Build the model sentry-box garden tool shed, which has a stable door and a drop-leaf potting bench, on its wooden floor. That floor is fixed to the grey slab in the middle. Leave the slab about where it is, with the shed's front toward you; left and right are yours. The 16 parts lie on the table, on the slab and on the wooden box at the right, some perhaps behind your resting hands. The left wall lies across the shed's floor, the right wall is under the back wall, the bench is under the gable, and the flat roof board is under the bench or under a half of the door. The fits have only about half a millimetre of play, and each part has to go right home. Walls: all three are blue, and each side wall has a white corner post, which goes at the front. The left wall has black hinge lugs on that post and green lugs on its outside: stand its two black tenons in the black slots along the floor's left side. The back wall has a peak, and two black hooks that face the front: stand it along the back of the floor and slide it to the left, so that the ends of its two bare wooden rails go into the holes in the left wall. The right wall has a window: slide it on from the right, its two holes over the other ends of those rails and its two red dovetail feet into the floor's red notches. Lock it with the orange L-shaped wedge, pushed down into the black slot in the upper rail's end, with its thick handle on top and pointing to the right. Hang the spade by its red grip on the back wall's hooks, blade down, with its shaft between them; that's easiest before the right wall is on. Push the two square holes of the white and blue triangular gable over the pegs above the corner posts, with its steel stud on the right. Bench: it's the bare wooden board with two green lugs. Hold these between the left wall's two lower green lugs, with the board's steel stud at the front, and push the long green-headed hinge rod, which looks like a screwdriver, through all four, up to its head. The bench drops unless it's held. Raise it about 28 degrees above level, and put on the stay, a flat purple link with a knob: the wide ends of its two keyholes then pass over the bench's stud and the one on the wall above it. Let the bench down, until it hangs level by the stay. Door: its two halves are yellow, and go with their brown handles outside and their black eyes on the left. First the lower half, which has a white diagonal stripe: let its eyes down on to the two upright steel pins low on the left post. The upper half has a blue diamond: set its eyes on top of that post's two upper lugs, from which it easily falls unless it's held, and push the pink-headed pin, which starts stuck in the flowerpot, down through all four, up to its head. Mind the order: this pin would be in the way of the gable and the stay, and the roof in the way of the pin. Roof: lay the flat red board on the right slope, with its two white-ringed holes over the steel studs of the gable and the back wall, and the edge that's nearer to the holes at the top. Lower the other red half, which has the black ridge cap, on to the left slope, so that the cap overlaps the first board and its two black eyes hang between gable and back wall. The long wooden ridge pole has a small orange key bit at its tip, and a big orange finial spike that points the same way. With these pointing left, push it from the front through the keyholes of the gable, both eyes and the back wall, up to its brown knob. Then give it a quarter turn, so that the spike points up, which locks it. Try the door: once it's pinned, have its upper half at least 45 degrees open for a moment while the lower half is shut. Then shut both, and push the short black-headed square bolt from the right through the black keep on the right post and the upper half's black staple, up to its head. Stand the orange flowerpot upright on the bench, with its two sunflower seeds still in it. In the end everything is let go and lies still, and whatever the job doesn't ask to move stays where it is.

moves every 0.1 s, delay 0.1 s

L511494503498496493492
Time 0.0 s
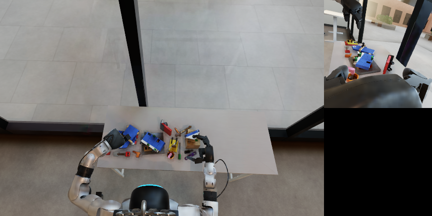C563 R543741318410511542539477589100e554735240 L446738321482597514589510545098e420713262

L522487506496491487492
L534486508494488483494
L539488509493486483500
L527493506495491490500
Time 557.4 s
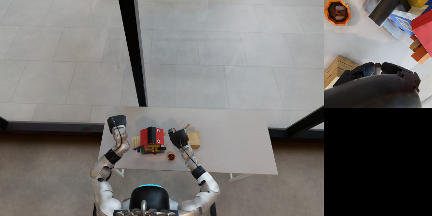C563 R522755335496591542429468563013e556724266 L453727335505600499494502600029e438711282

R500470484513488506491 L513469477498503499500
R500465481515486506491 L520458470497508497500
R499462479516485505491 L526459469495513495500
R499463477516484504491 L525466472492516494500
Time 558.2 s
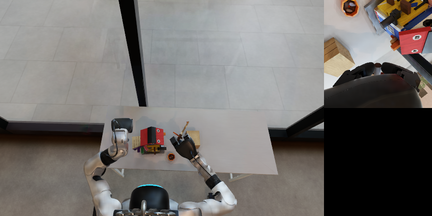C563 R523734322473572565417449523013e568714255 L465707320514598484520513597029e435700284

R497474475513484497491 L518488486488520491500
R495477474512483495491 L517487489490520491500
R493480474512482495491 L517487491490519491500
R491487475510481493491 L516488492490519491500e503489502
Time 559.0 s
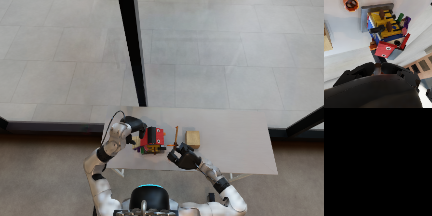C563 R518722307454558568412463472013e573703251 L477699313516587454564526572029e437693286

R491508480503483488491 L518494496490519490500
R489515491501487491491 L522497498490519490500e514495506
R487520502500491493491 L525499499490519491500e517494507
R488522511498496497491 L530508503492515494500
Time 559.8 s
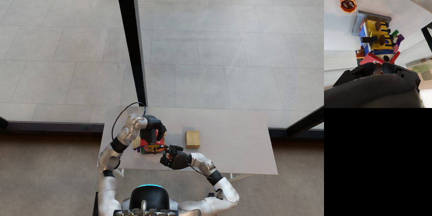C563 R509729307448560561416478450013e569710259 L495704314510575434587525542029e450694290

R503503501 L521522515
R502502500 L516519514
R502502500 L513516513
R502502500 L510514511
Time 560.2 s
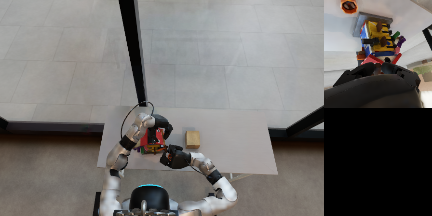C563 R509730307449561560416478450013e568710260 L502711319511574434587524542029e458695291

R502501500 L508511509
L504506506
L504504504
L503504504
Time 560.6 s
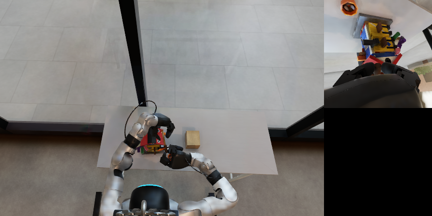C563 R509730307449561560416477452013e569711260 L504715322511574434587524543029e463694291

L505505504
L504505505
L504505505
L503506504
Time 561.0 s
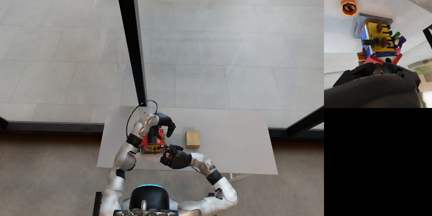C563 R510730307449562560415477452013e569710260 L505717323511575434587524542029e466693290

L501504503
hold
L501498501
L502497500
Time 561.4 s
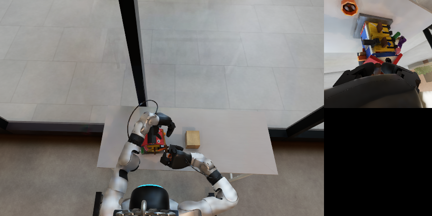C563 R510730307449562560415477452013e569710259 L505719324511575434587525543029e470691290

L502497500
L501498500
hold
hold
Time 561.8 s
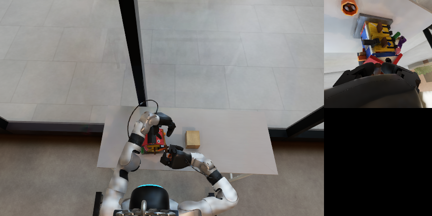C563 R510730307449562560415477452013e569710259 L505719324510575435587525543029e471690289

hold
hold
hold
hold
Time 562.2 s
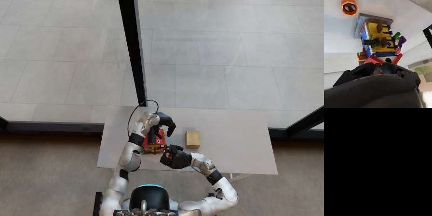C563 R510730307449562560415477452013e569710259 L505719324510575435587525542029e470691289

hold
L501504497499500501500
L501508494
L501509493498500502500
L501507492
L504505492499500502500
L501506494
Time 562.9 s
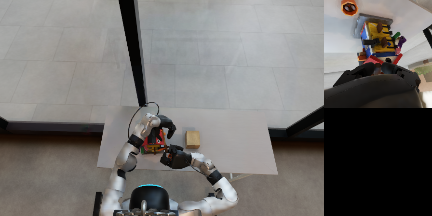C563 R510730307449562560415477452013e569710259 L506721322509574434587527542029e466695290

L500505495
L499505496499500501500
L499506496498500502500
L499505497
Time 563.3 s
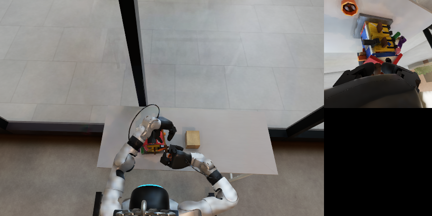C563 R510730307449562560415477452013e569710259 L506723321509574433586528542029e464698290

L499504498
L500502499
L499502499
L499502499
hold
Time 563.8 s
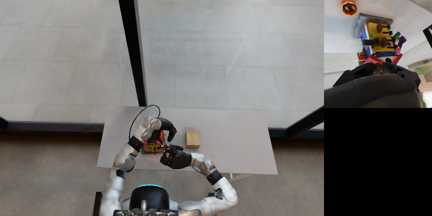C563 R510730307449562560415477452013e569710259 L506724320508573432586529541029e464698290

hold
hold
L500500501500500499473
L500500500500500499473
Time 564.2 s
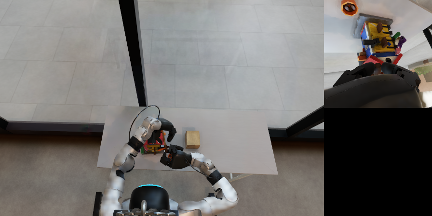C563 R510730307449562560415477452013e569710259 L506724320508573432586530541024e464699290

L500500500500500500482
hold
hold
hold
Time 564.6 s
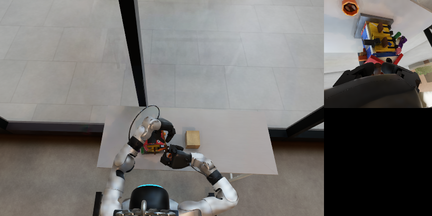C563 R510730307450562560415477452013e569710259 L506724320508572432586530541006e464699290

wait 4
R499500499500499501520
R499500499500499501520
R499500500500499500516
R500501501500501499510
R500502501500501499507
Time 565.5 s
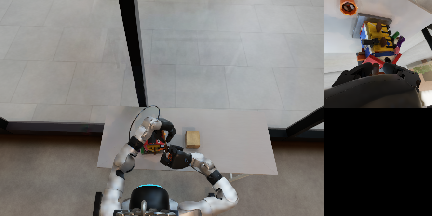C563 R510730307448561560416476451020e569710259 L506724320508573432586529541006e464699290

R501501501500501500506
R500500501500500500505
R501501501500500500505
R501501501
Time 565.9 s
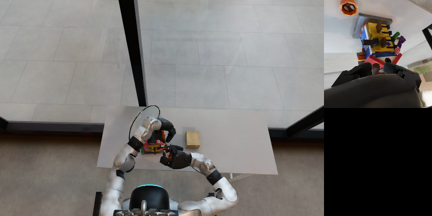C563 R510730307448561560416476452022e569711260 L506724320508573432586529541006e464699290

R500500500
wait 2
R501498497
R504495495
R507492492
